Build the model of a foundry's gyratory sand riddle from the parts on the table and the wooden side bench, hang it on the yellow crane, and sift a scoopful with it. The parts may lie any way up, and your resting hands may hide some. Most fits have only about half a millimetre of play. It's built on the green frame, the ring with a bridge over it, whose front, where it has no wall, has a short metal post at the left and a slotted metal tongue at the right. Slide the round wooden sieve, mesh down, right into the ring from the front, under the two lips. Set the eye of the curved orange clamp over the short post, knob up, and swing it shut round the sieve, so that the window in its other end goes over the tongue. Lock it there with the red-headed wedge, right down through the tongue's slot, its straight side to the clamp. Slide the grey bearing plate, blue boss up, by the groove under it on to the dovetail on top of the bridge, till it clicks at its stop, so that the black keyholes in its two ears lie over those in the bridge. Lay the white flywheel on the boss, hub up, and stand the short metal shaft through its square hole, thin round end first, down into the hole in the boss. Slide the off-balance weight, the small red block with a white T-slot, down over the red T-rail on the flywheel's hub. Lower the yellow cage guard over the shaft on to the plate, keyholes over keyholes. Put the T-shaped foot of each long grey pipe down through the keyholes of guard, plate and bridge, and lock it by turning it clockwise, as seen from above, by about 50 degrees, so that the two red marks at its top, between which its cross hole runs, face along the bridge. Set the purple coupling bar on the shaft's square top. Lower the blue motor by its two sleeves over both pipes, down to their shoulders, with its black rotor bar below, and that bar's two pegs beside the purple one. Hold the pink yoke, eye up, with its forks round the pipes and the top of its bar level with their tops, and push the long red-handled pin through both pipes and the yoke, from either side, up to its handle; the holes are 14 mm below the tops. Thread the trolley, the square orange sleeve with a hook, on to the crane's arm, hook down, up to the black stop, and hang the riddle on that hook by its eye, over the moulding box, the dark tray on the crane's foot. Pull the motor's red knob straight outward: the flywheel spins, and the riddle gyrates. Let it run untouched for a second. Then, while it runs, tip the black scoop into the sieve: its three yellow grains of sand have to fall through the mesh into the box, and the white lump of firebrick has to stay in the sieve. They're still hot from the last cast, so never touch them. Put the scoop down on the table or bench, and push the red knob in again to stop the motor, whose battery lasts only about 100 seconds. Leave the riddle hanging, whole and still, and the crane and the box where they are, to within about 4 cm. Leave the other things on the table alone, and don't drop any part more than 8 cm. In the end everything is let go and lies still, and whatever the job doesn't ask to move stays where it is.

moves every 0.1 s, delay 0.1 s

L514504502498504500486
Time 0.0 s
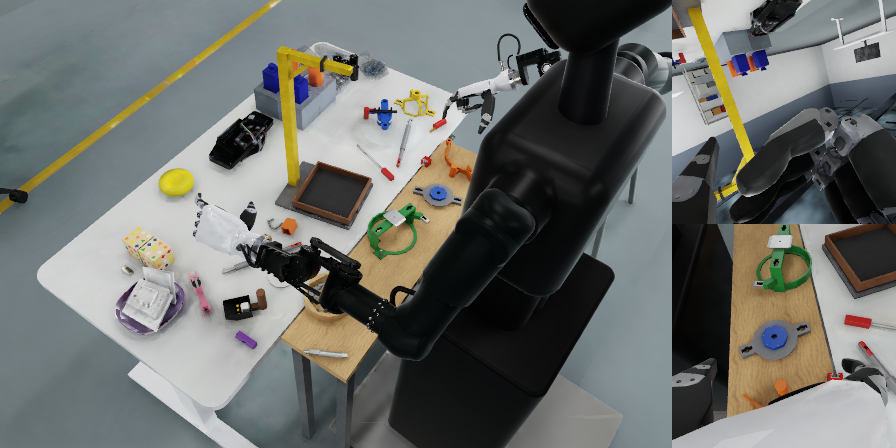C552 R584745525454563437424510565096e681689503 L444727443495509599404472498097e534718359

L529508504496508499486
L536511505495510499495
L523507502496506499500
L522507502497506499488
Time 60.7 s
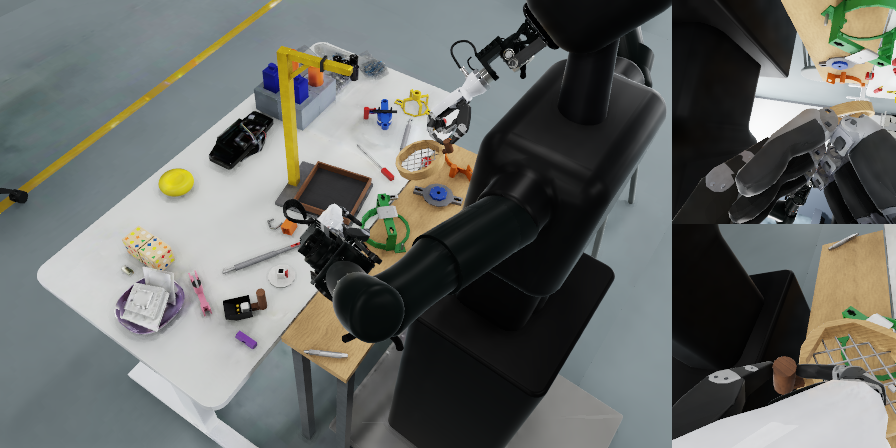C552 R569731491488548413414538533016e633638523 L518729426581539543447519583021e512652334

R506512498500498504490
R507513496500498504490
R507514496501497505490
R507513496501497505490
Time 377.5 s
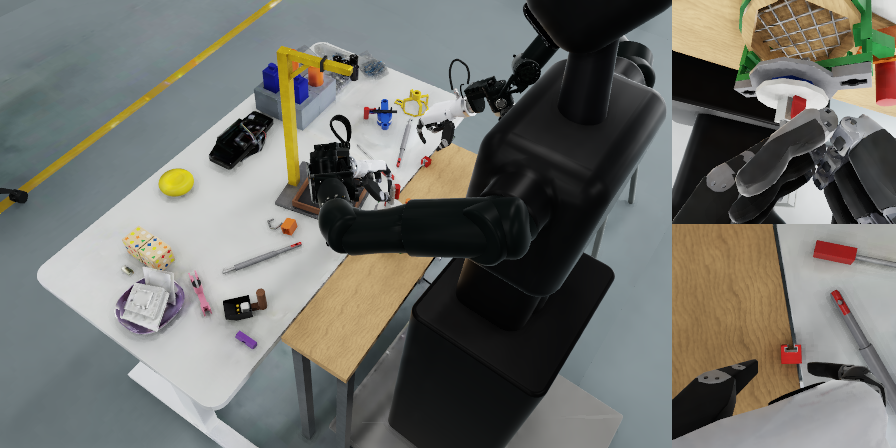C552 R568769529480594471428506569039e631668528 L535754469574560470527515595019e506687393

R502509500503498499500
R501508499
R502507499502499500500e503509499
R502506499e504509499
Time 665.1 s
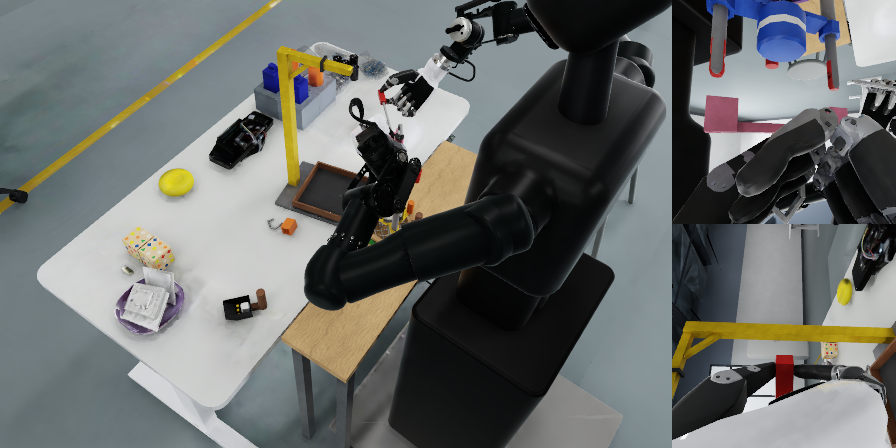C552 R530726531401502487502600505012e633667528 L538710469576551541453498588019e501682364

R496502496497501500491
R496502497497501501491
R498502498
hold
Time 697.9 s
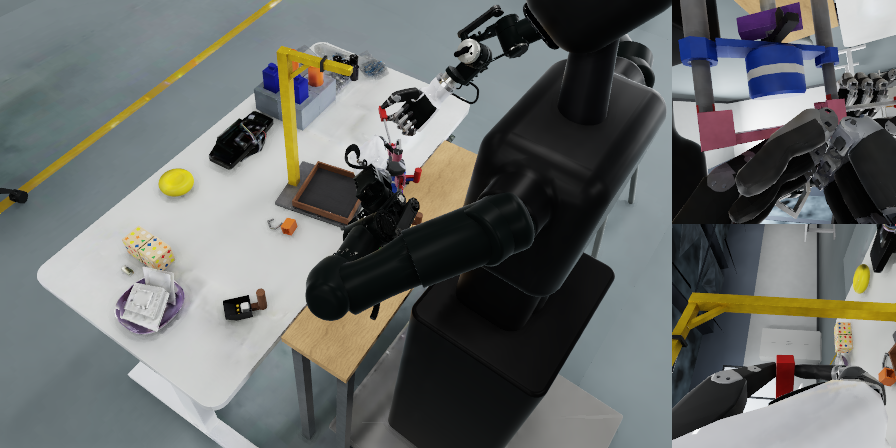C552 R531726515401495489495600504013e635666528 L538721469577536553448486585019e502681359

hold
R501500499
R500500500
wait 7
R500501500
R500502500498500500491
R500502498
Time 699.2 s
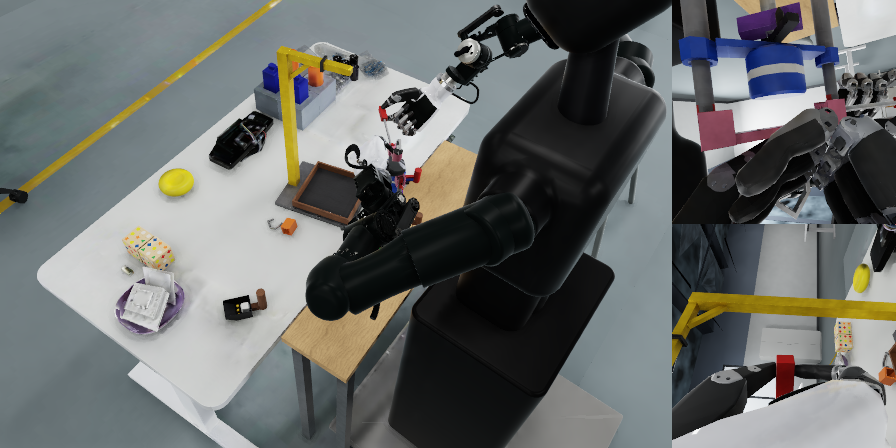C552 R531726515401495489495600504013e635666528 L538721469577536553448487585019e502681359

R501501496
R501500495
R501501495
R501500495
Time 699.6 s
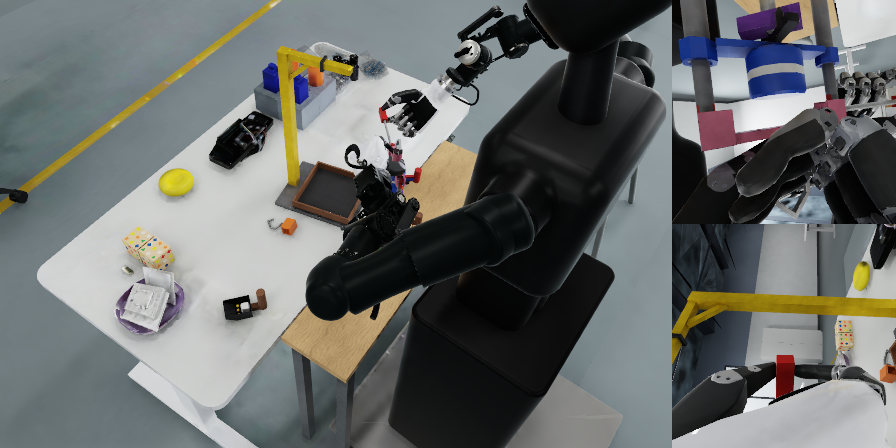C552 R531727514401495489495600503013e635666528 L538721469577536553448486585019e502681359

R501500495
R501500495
R501500495
R501501495
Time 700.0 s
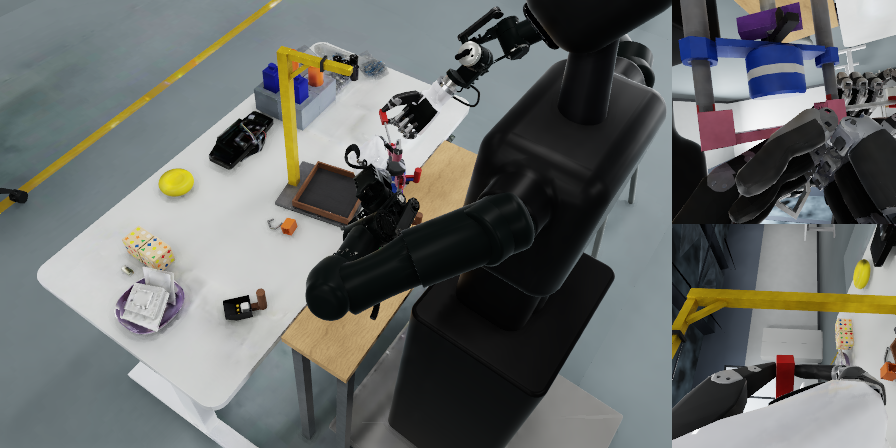C552 R531727513401495489495600503012e635667528 L538721469577536553448486585019e502681359

R501501495
R501500494
R501500494
R501501494
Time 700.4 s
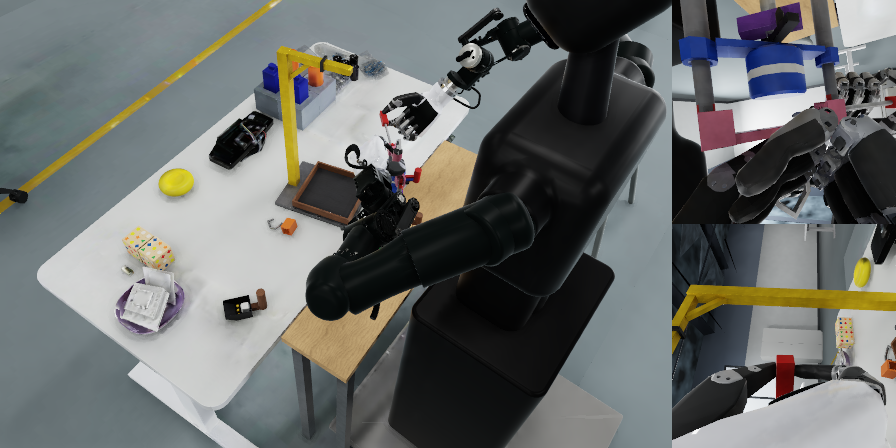C552 R531727511401495489495600503012e635667528 L538721469577536553448486585019e502681359

R501501494
R501501494
R501501495
R501500494
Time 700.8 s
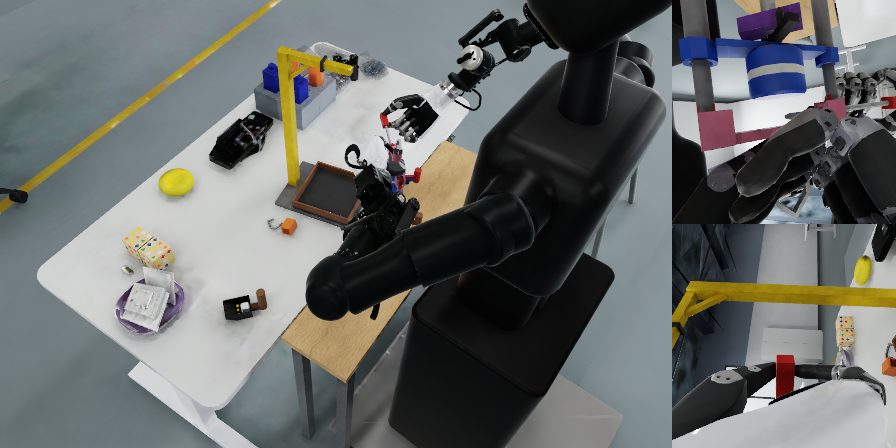C552 R531727509401495489495600503012e635667528 L538721469577536553448487585019e502681359

R501500494
R501501493
R501501494
R501501494
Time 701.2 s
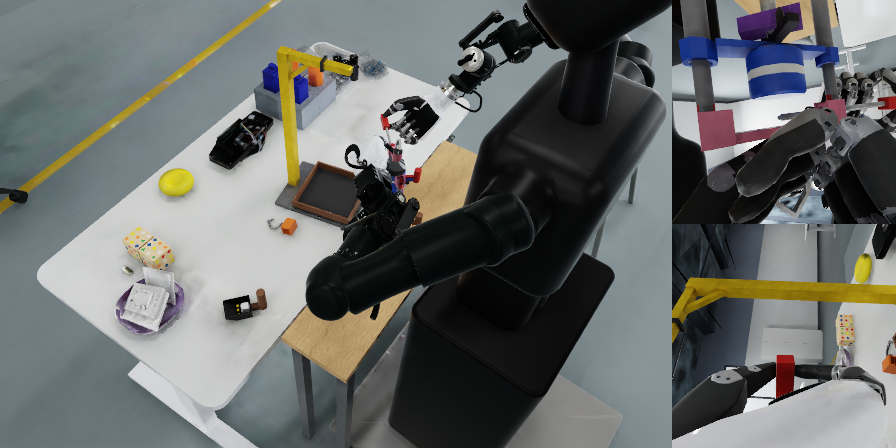C552 R531727508401495489495600503012e635667528 L538721469577536553448487585019e502681359

R501501494
R501501493e497496500
R501501494e497495500
R500500500
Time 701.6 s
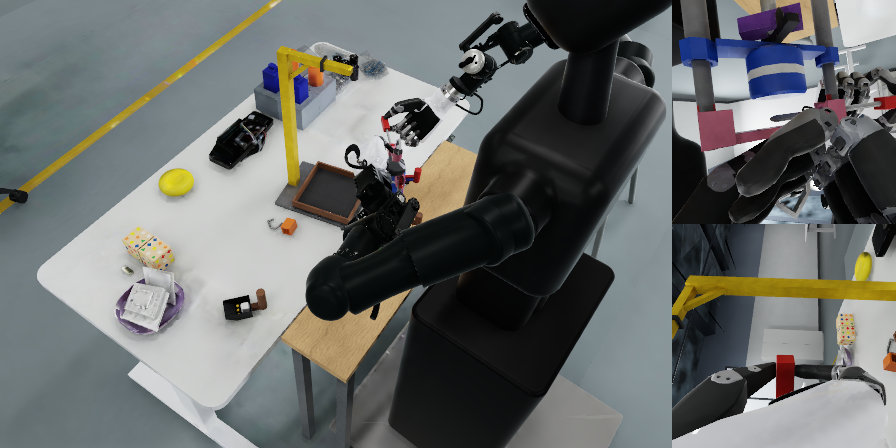C552 R532727506401495489494600503013e634667528 L538721469577536553448487585019e502681359

R500500500
hold
hold
hold
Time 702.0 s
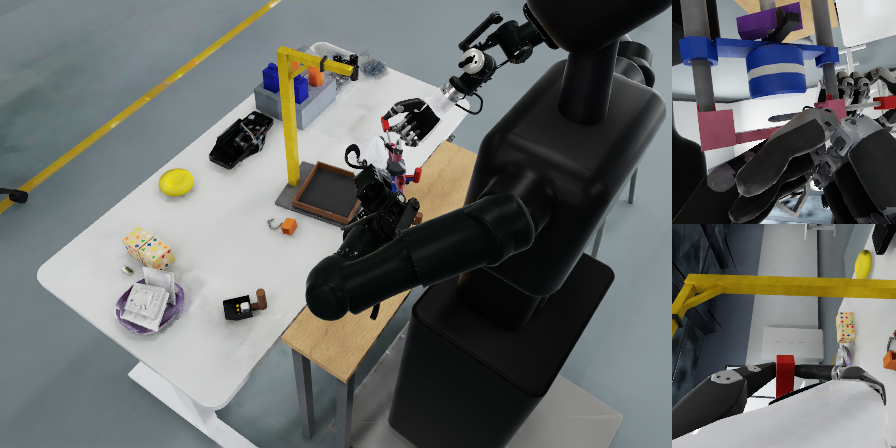C552 R532727506401495489495600502013e634666528 L538721469577536553448486585019e502681359

R500500498
R501500496
R501500495
R501500495
R500500495
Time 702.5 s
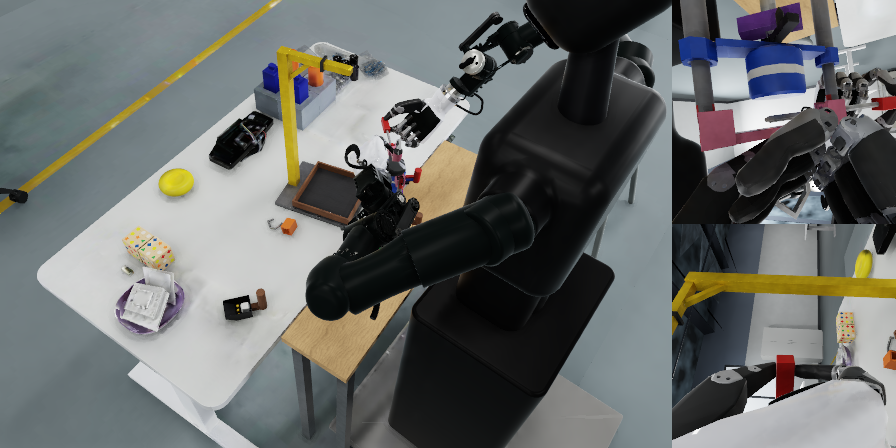C552 R532727505401495489495600503013e634666528 L538721469577536553448487585019e502681359

R500501494
R501501493
R501501494
R501501494
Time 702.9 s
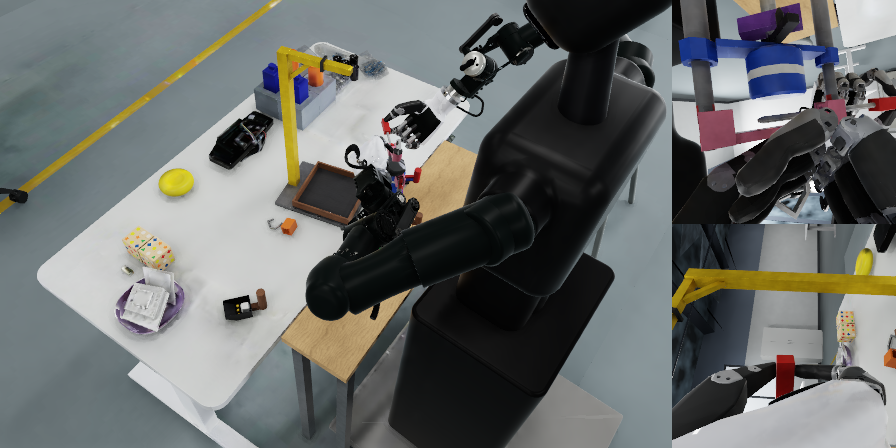C552 R532727504401495489495600503013e634666528 L538721469577536553448487584019e502681359

R501501494
R501501493
R501501493e496496500
R501501494e496495500
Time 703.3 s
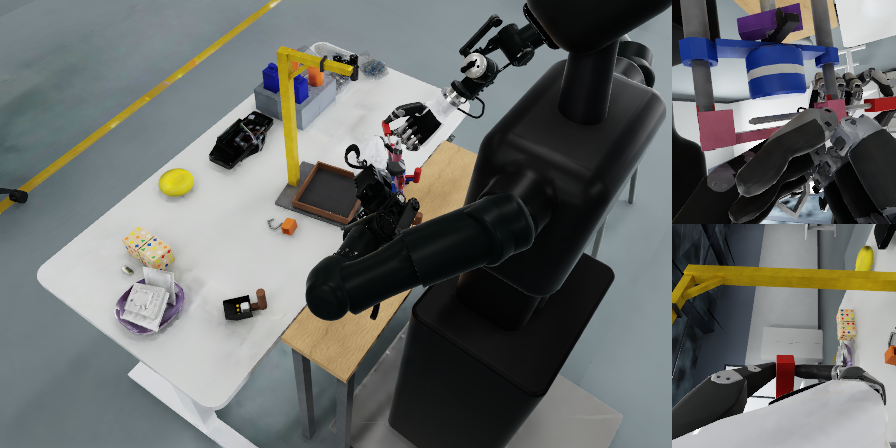C552 R532727502401495489494600503013e633666528 L538721469577536553448487584019e502681359

R500500500500500500491
R500500500
hold
hold
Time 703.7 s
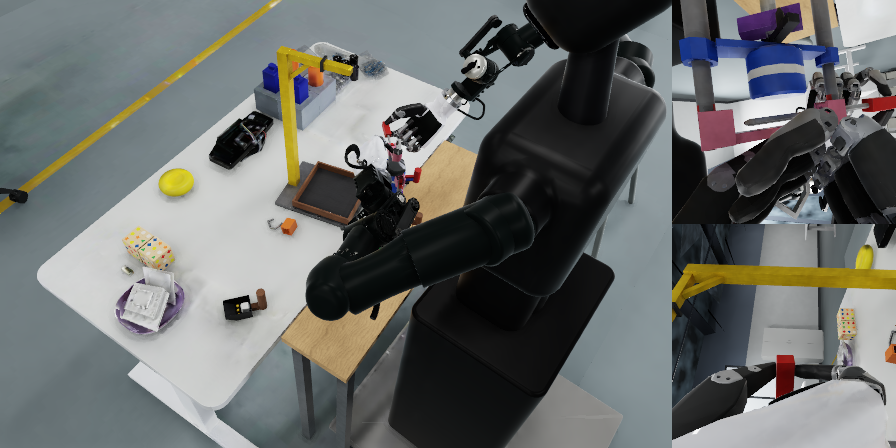C552 R532727502401495489495600502013e633665528 L538721469577536553448487584019e502681359

hold
R500501499499500500491
R500501497499499500491
R499501495499498500491
R499500495500498500491
R499499497502498500491
R500498498503499500491
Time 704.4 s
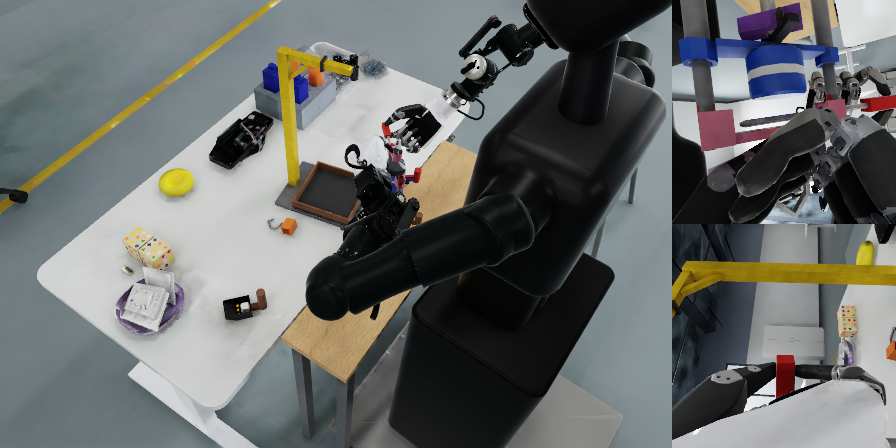C552 R532727501401495488494600502013e632665528 L538721469577536553448486584019e502681359

R501498498503501500491
R502499498502502500491
R503500498500503500491
R503501499498503500491
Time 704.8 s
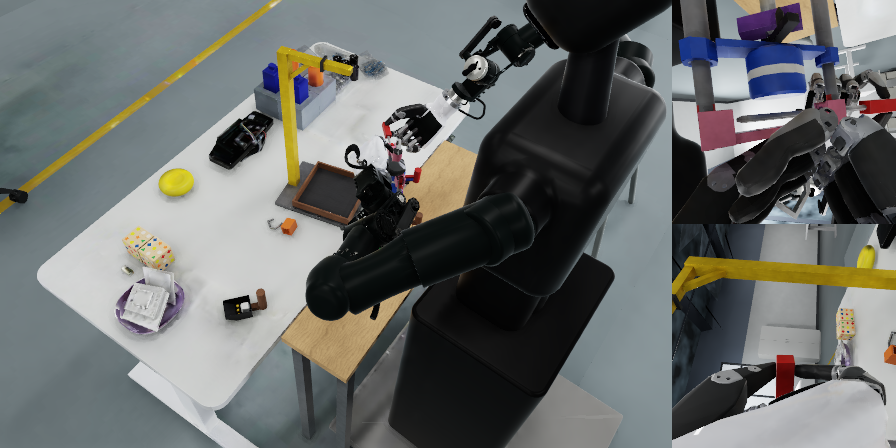C552 R532726500401495489494600506013e632665528 L538721469577536553448486584019e502681359

R503502499497502500491e499497500
R501503498497501500491e497496500
R500502497497499500491
R499502497497498500491
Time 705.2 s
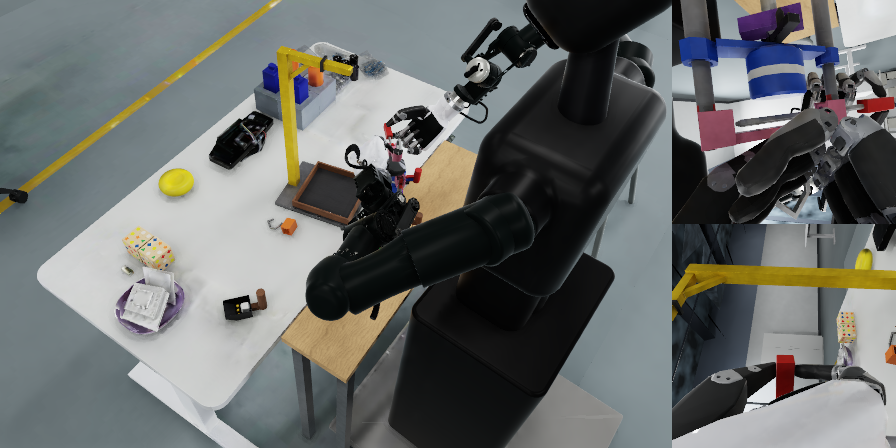C552 R533727500400495492494600502013e632664528 L539721469577536553448487585019e502681359

R498502497498497499491
R497501497499496500491
R497500497501496500491
R499499497502497500491
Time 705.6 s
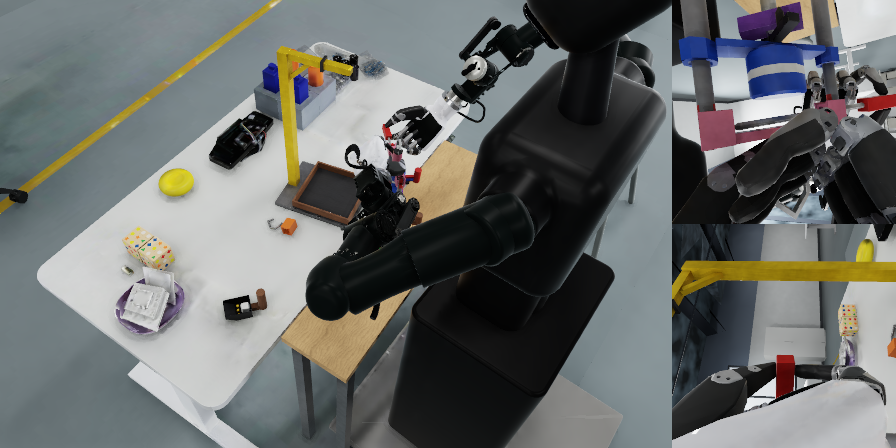C552 R532727500401495488494600500013e631664528 L538721469577536553448486585019e502681359

R499498498503498500491
R501498498503500500491
R502498497503502500491
R503499496502503500491
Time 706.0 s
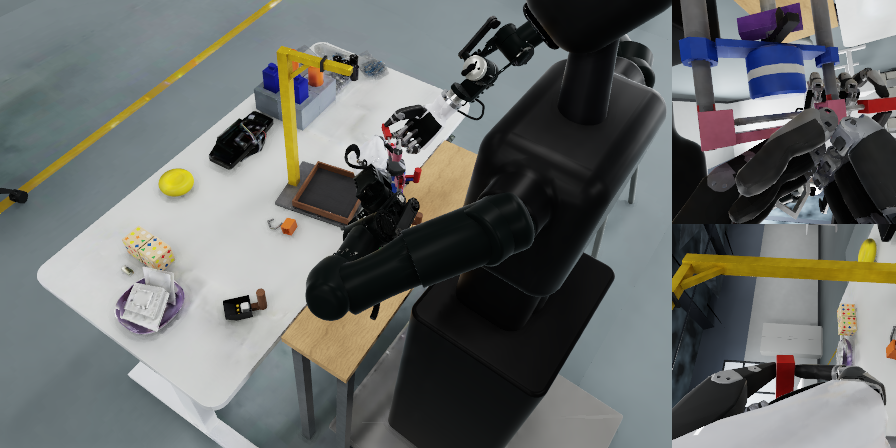C552 R532726499401495488494600505013e631664528 L538721469577536553448487584019e502681359

R503500497500503500491
R502502497498502500491
R502503497497500500491
R501503498497499500491
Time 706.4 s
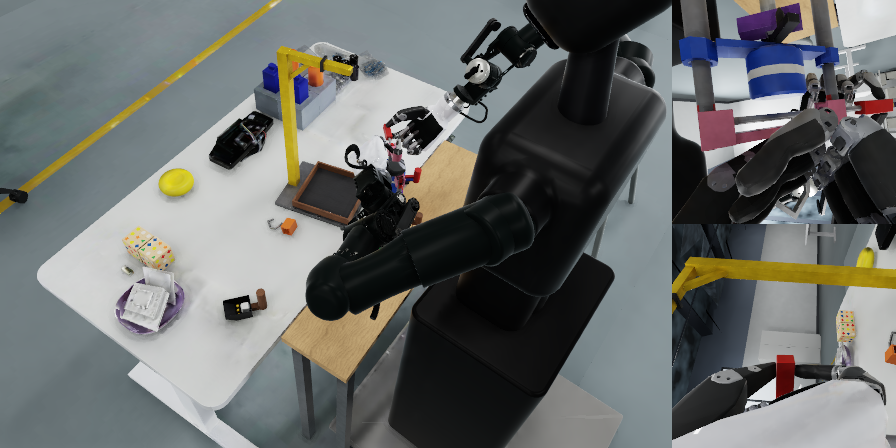C552 R533726499401495491494600505013e631664528 L538721469577536553448487584019e502681359

R500502499498499499491
R500501498e496496500
R500501496500499500491
R499500496
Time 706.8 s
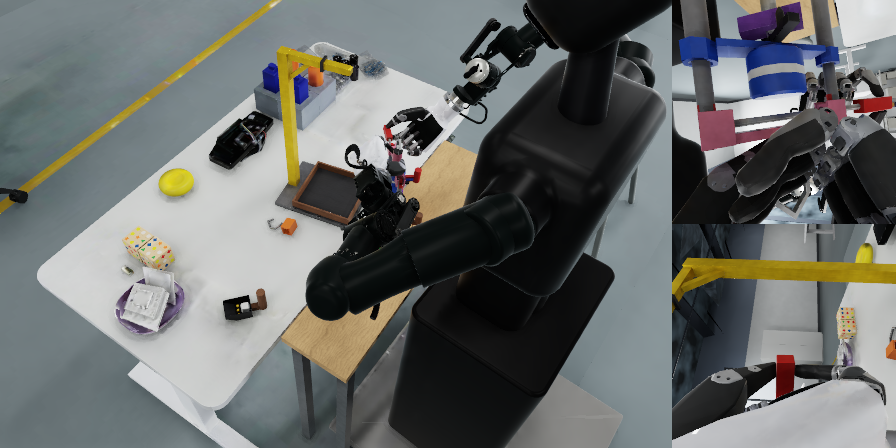C552 R533727498401495491495600503013e631664528 L538721469577536553448486585019e502681359

R500501496
R500501497
R500501497
R500500500500500500491
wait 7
R501500500
R502500499
R502500498
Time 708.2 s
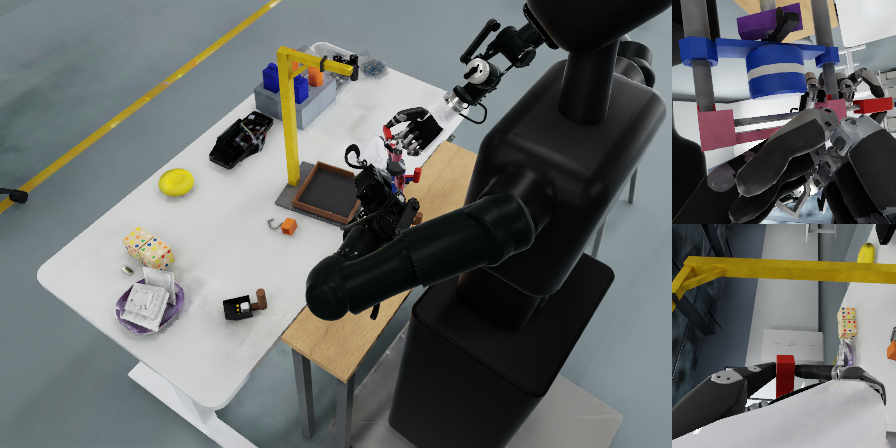C552 R533726498401494490494600503013e630663528 L538721469577536553448486585019e502681359

R501500496
R501500495
R501500494
R501500494
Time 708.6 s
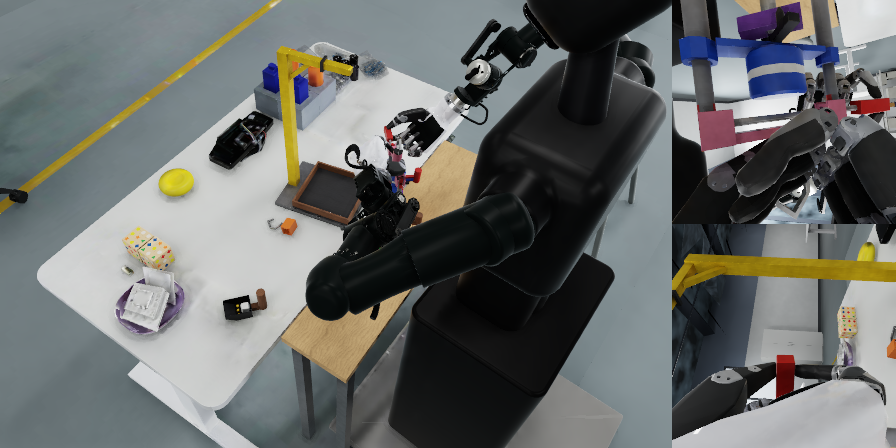C552 R533726497401494491494600504013e630663528 L539721469577536553448487585019e502681359

R500500494
R500500494
R500500494
R501500494
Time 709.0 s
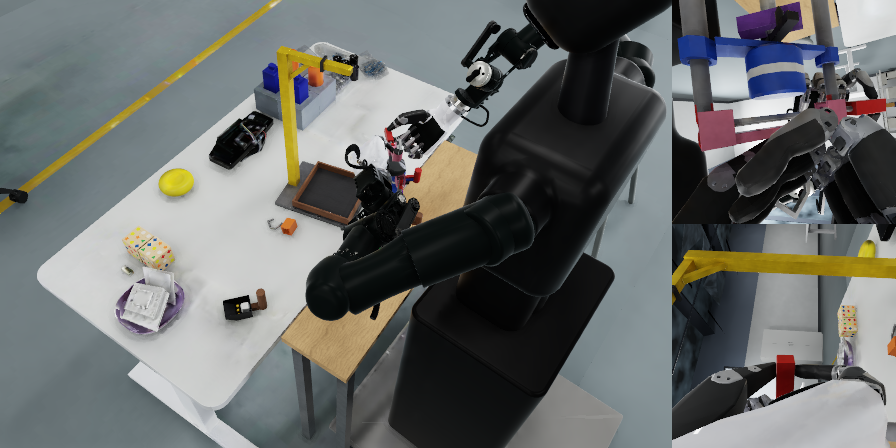C552 R533726496401495491494600504013e630664528 L539721469577536553448486585019e502681359

R501500492
R500500500500500500491
hold
hold
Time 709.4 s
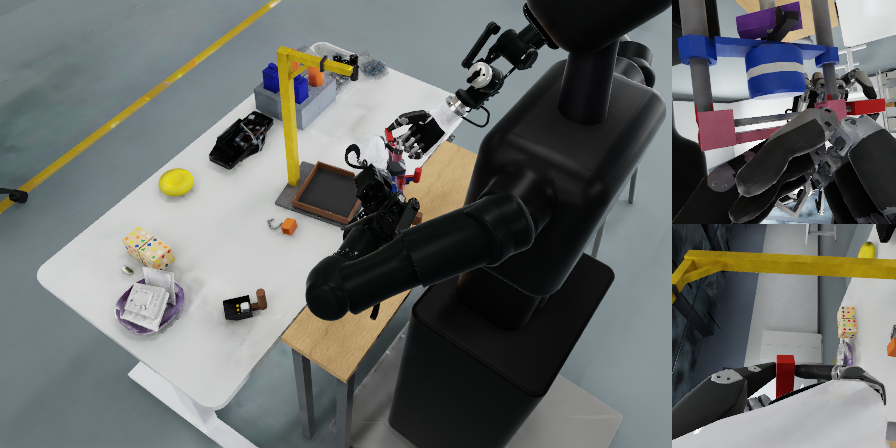C552 R533726495401495491494600504013e630664528 L539721469577536553448486585019e502681359

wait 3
R500500499499500500491
R500500497
R500500495
R500500495500499500491
R500500496501498500491
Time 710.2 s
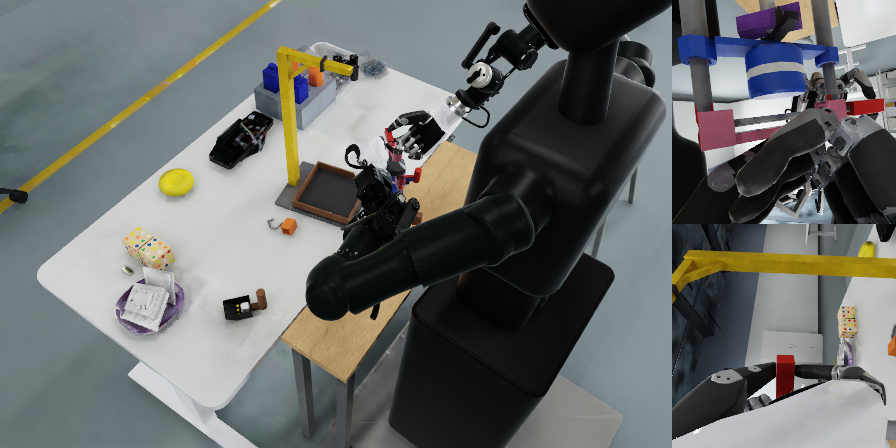C552 R533726495401494491494600504013e630664528 L539721469577536553448486585018e502681359

R500499497502499500491
R500499497
R501499497501501500491
R501500497e495495499
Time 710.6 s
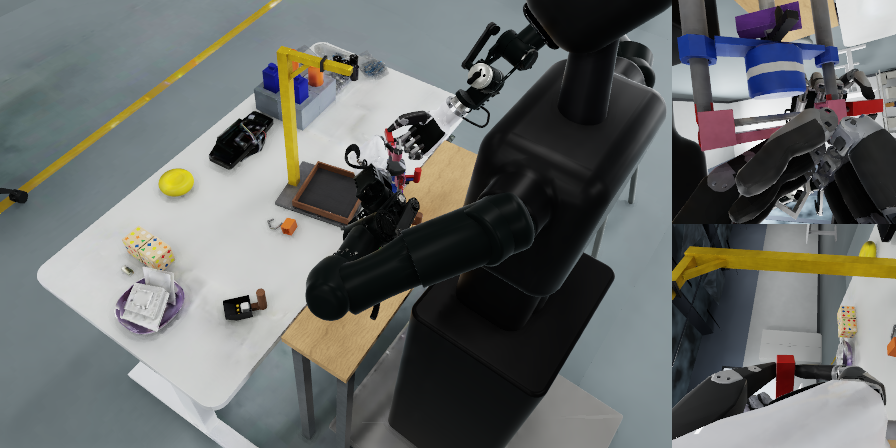C552 R533726495401495491494600506013e630664528 L539721469577536553448486585018e502681359

R501500497500501500491e495495499
R501500497499501500491
R501500497
R500501497497500500491
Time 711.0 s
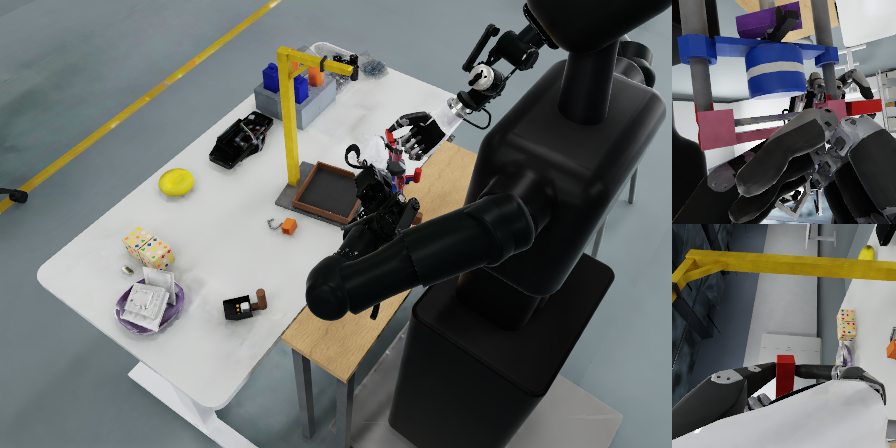C552 R534726495400494493494600506013e629663528 L539721469577536553448486585018e502681359

R500501497497499500491
R499501498498498500491
R499500498500497500491
hold
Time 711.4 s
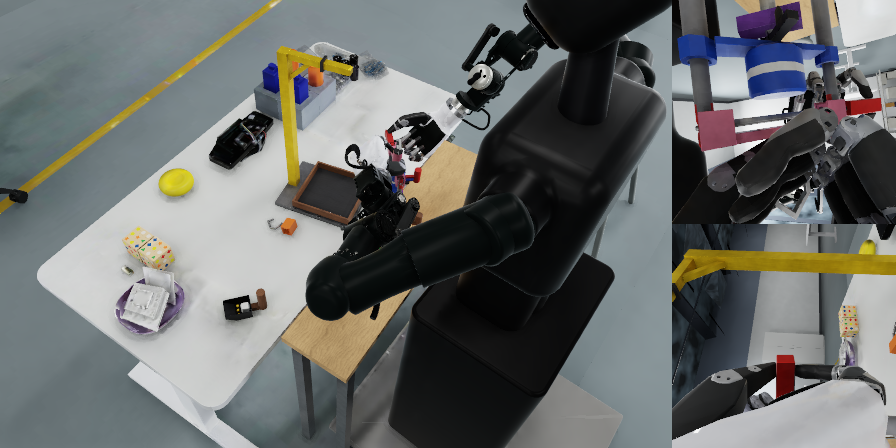C552 R533727494401494492494600503013e629663528 L539721469577536553448486585018e502681359

R500499498501498500491
R500499499502499500491
hold
R501499499502501500491
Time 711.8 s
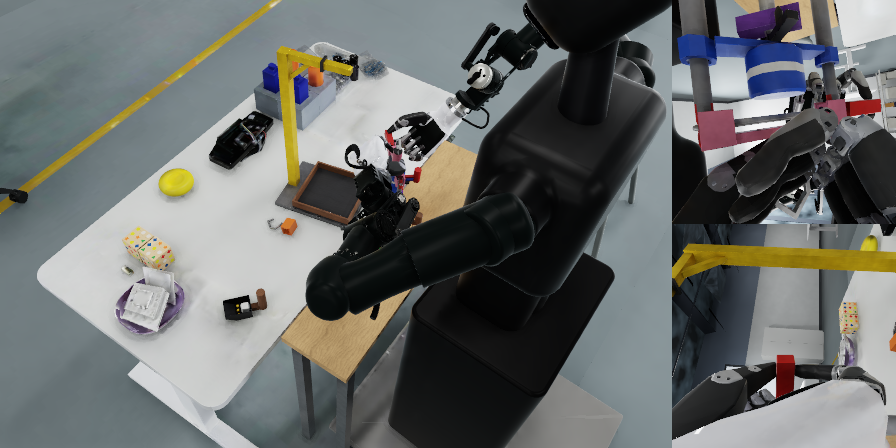C552 R533726494401494490494600504013e629663528 L538721469577536553448486584018e502681359

hold
R501500498500501500491
R500500498
R500501498e496497499
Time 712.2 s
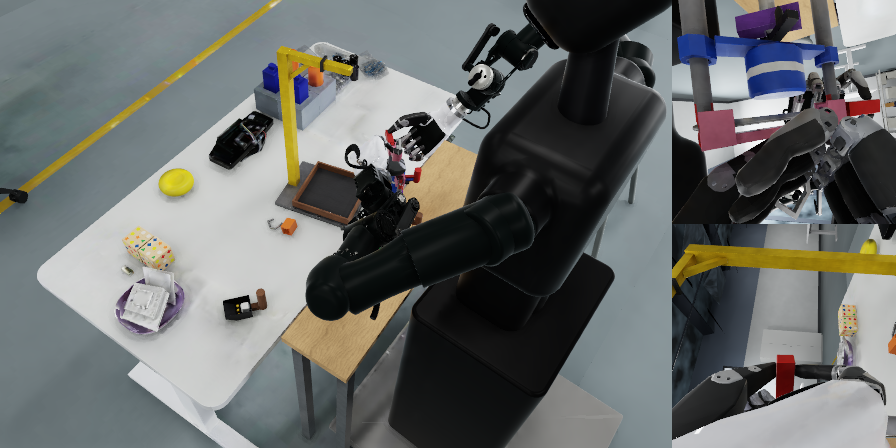C552 R533726494401494491494600505013e628663528 L538721469577536553448486584018e502681359

Re497496500
hold
hold
hold
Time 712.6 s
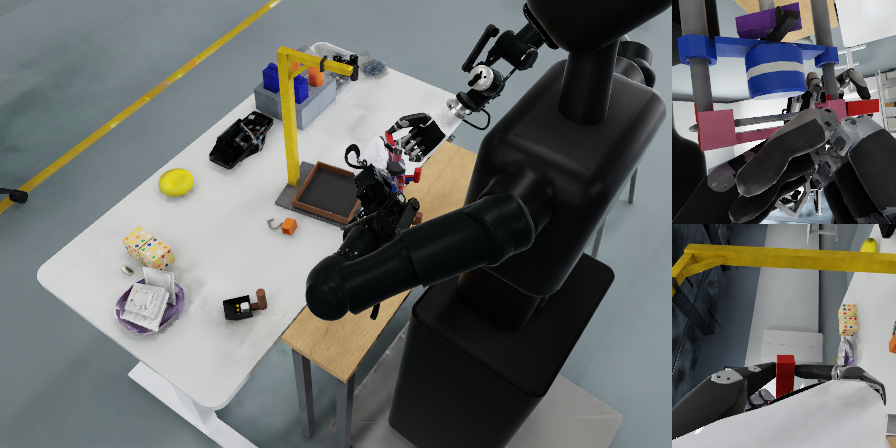C552 R533726493401494491494600505013e628662528 L538721469577536553448486584018e502681359

hold
hold
hold
hold
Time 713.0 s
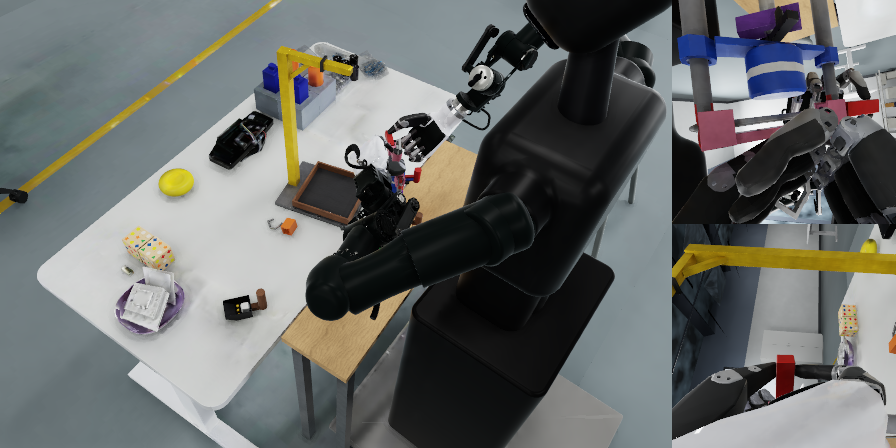C552 R533726493401494491494600505013e627662528 L538721469577536553448486584018e502681359

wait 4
R500500500499499500491
R500500500498498500491
R500499498
R500499496
R500499496
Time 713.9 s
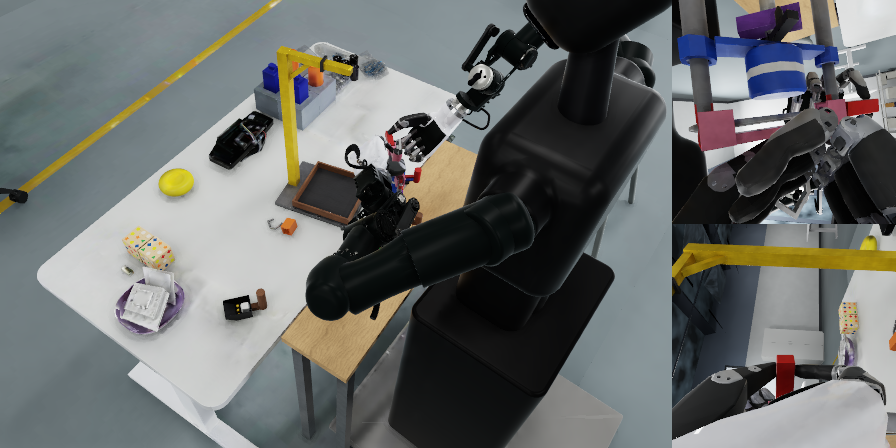C552 R533726493401494490494600504013e628662528 L538721469577536553448486585018e502681359

R500500495
R500500495
R500499495
R500499496
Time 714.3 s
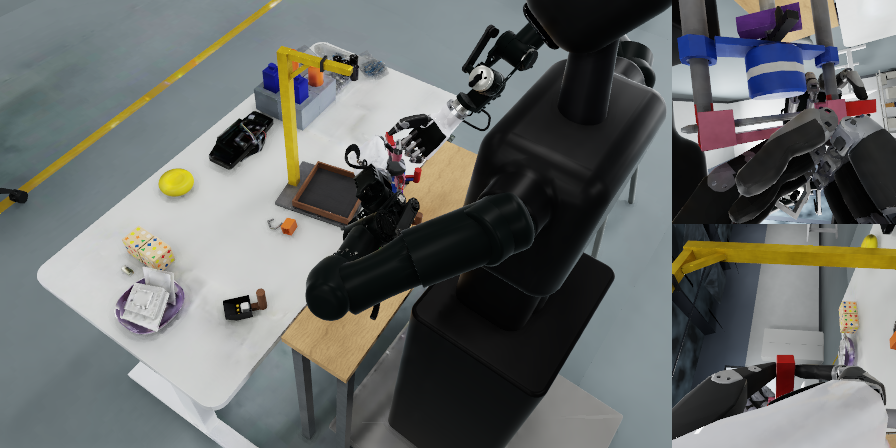C552 R534726492401494490494600504013e627662528 L538721469577536553448486585018e502681359

R500500497
R500500497
R500500497
R500500497
R500499497
R500499497
R500500497
R500500500500500500491
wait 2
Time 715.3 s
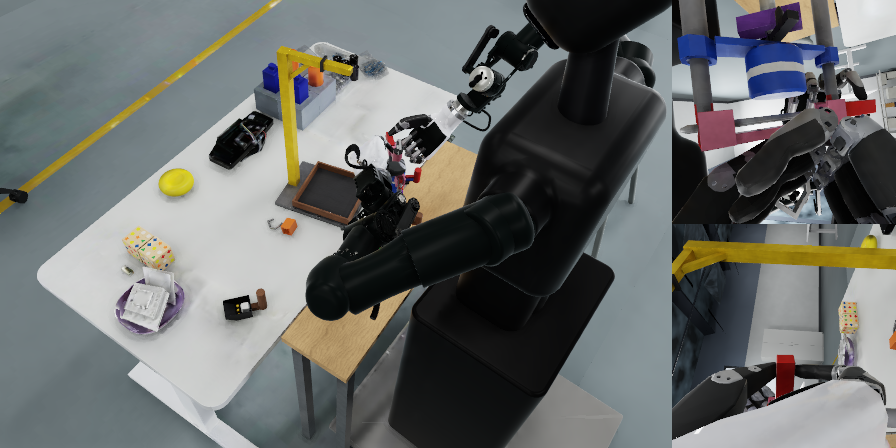C552 R534726492401494491494600504013e627662528 L539721469577536553448487585018e502681359

hold
L500500501500500500517
L500500501500500500517
L499500500500499500513
L500500500
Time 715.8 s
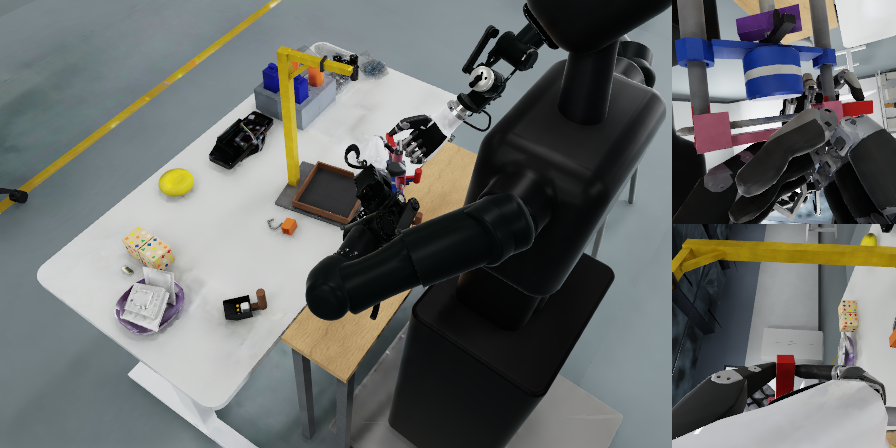C552 R534726492401494490494600504013e627662528 L538721469577536553448487584025e502681359

hold
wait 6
R500500501500500500515
R500500500500500500515
R500500500500500500511
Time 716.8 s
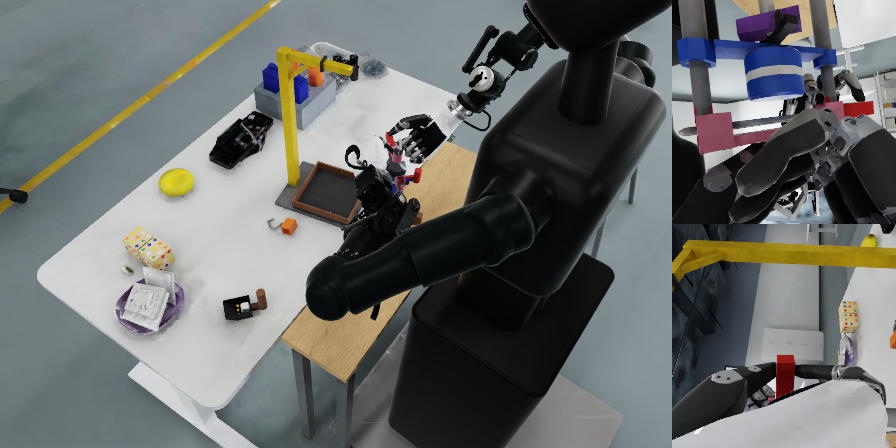C552 R534726492401494490494600504015e627662528 L538721469577536553448487584025e502682359

hold
hold
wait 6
L498495498
L495491496
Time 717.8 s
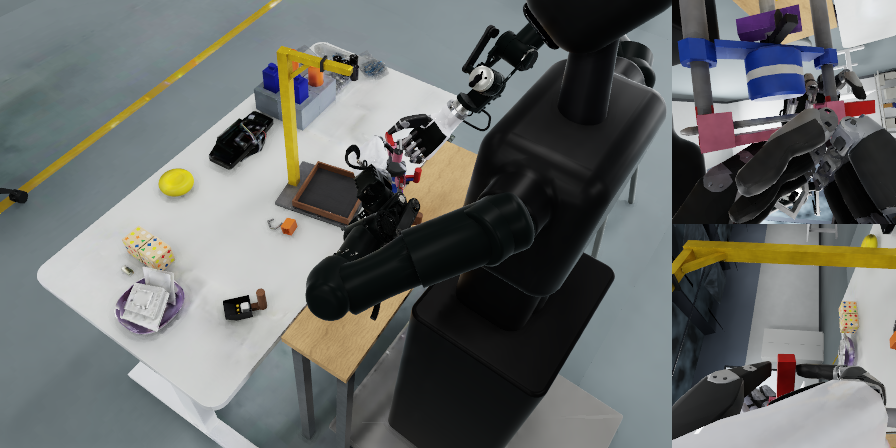C552 R534726492401494490494600504019e627662528 L538721469577536553448487584025e502681359

L492488496
L492488496
L492487496
L492488495
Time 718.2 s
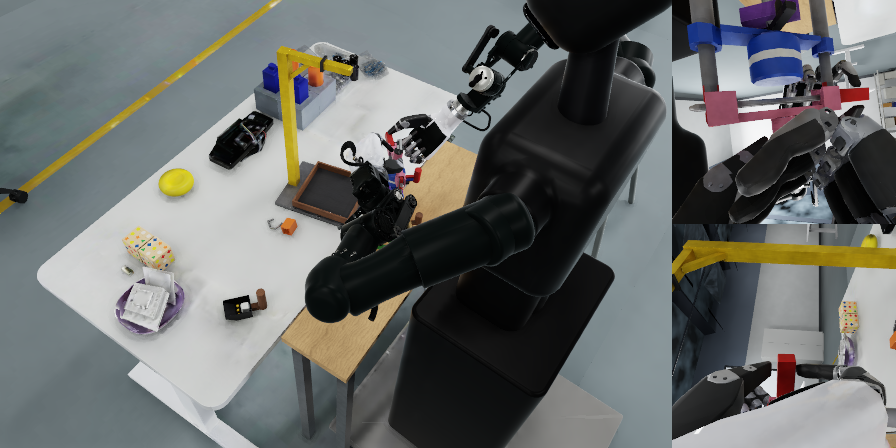C552 R534726492401494490494600504019e627662528 L536717467577535553447487584025e502678356

L490491496
L487495497500498500500
L480500497498496500500
L477505497497495500500
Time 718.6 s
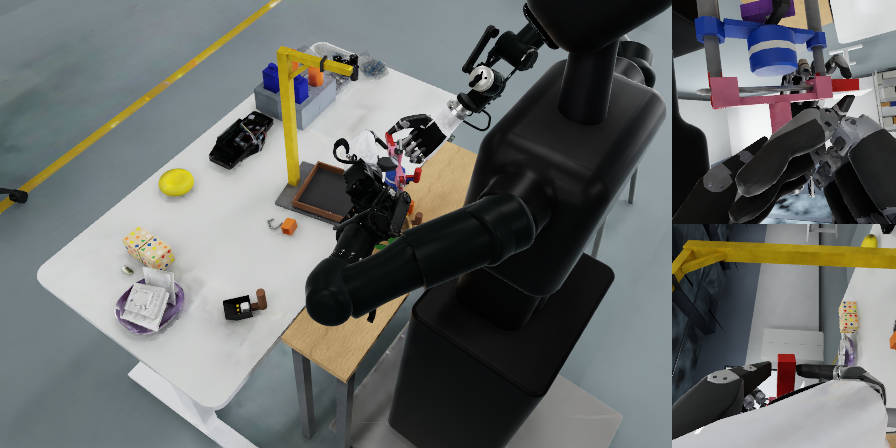C552 R534726492401494490494600504019e627662528 L532714465576535554446488583026e502675353

L471509497496493499505
L466511496496492499505
L475508497497495500500
L476510496497495499505
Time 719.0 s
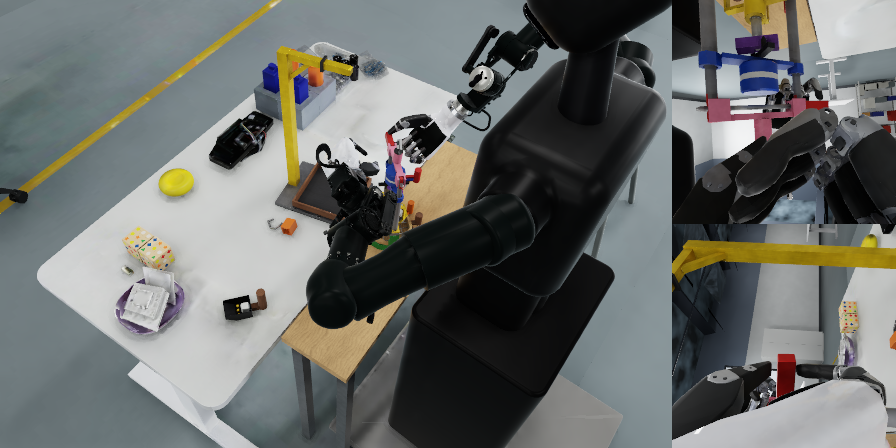C552 R534726492401494490494600504019e627662528 L521718464571537559439493579027e502674352

L471513495496493499500
L465516493495492500500
L479510495497495500500
L479511495496495500500
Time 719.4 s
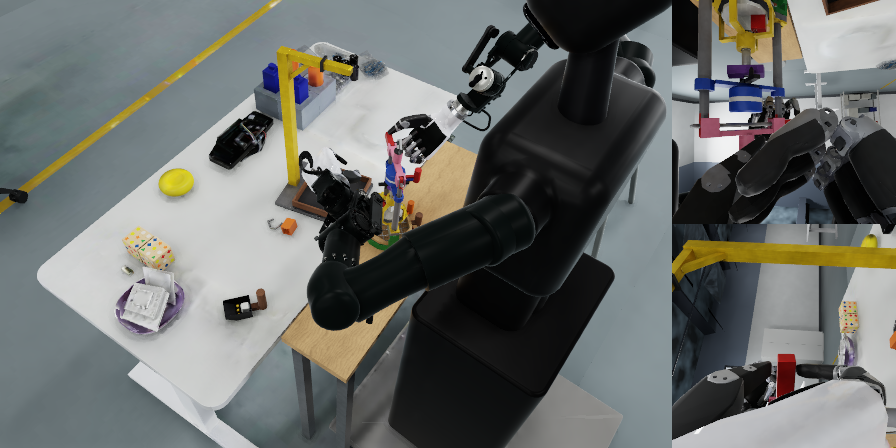C552 R534726492401494490494600504019e627662528 L511723462567540563432497574030e503673351

L474517495495493500500
L468520494494492500500
L482512496497495500500
L483514497497495501506e501508501
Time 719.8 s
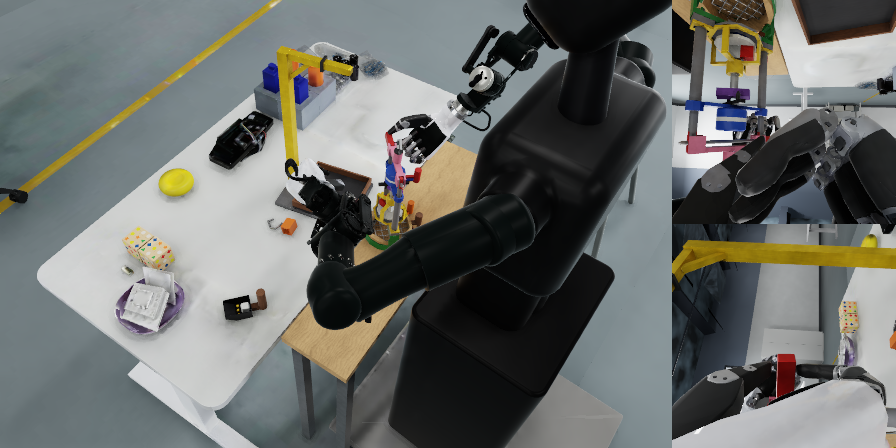C552 R534726492401494490494600504019e627662528 L501729461561544566426502567030e503674351

L478521497495494501506
L473526495494492500505
L484515497497495500500
L486518498497495501505
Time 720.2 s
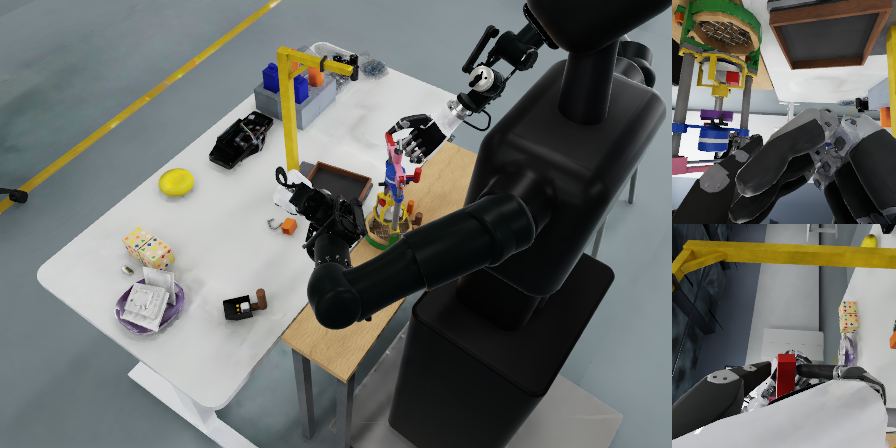C552 R534726492401494490494600504019e627662528 L493736459555548568421505561033e503677353

L481525498495494502500
L478531497494492502500
L479530499495492503500
L482532500495493503500
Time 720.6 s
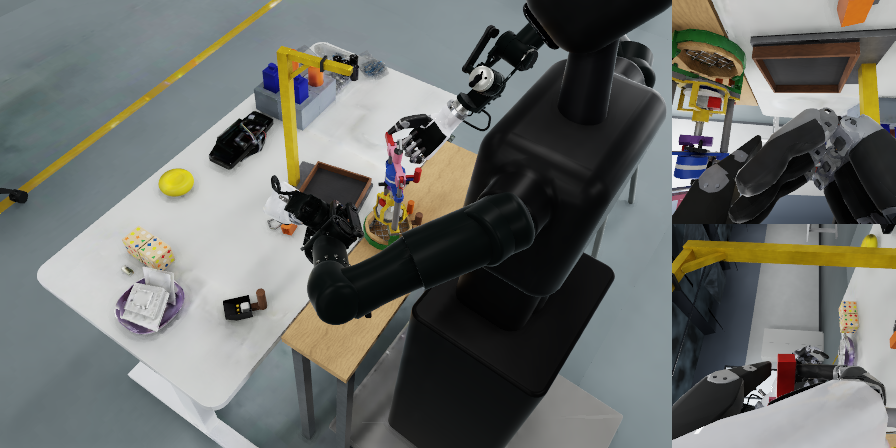C552 R534726492401494490494600504019e627662528 L486746459547554570415506553035e503681357

L483533501494493502500
L490520500496496501500
L490519501497496502500
L486527503496493504500
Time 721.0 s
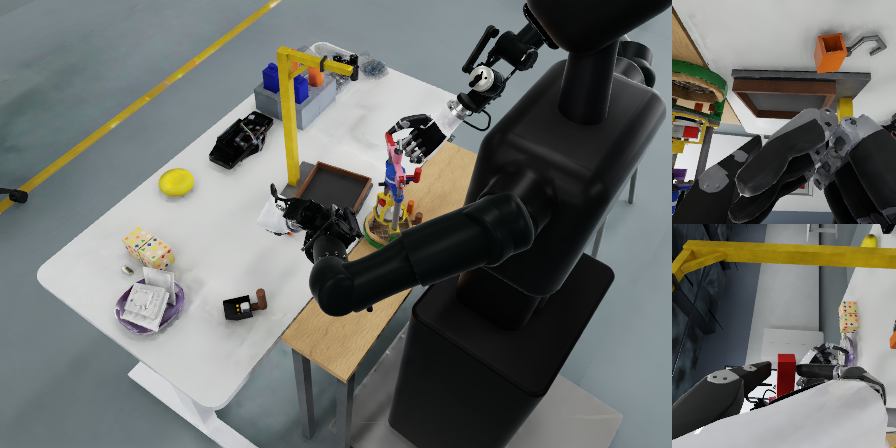C552 R534726492401494490494600504019e627662528 L480757459540560569411506546035e503686363

L487532503495493504500
L492521502497496502500
L493516501497496502500
L492516502497496503500
